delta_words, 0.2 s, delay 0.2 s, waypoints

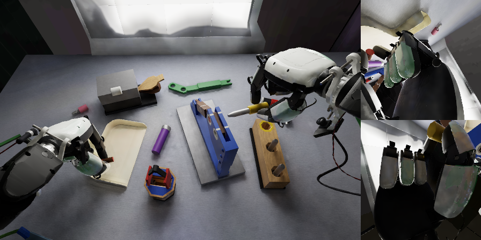R 149 366 282, -80 59 -9, 24 17 -96, 15, tips 47 91 67, 47 51 70, 23 73 8, 36 71 -7, 49 71 -22. L -195 465 209, 66 74 11, -32 15 93, 10, tips 29 -91 73, 28 -53 75, 18 -73 13, 35 -70 1, 50 -70 -13. Camera 500, -3 82 57, 100 4 0

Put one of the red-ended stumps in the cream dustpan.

R right 1 tipaway 0 close 15t500500500i500500500 L left 2 down 9 tipaway 0 close 10t500500500
